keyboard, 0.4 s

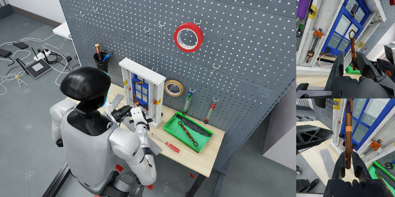R -37 849 602, -7 34 94, 95 -26 16, 15. L -96 823 618, 79 -17 59, 43 -53 -73, 28. Camera 1014, 0 77 64, 100 0 0

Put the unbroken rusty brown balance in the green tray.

R> d23 f16 s12 k5 l6 x15 L> a21 r9 w41 i4 e1 j7 z6
